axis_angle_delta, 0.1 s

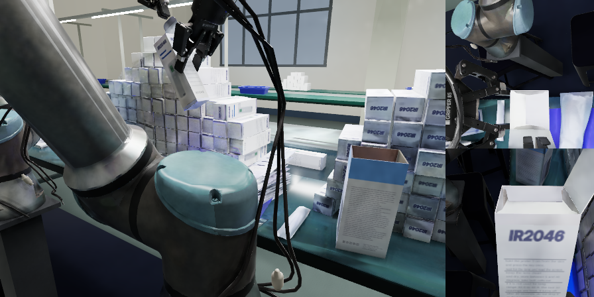R 280 -44 340, 0 50 -87, 100 -1 0, 48. L 317 56 467, -20 -49 -85, 0 87 -50, 5. Camera -245 -486 347, 80 53 -29, 55 -84 0

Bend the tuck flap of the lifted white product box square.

right position: 0.0 0.0 0.0; gripper: 4.7
left position: 0.3 -0.1 -0.1; rotation: -0.05 0.89 -0.45 2.2; gripper: 0.6
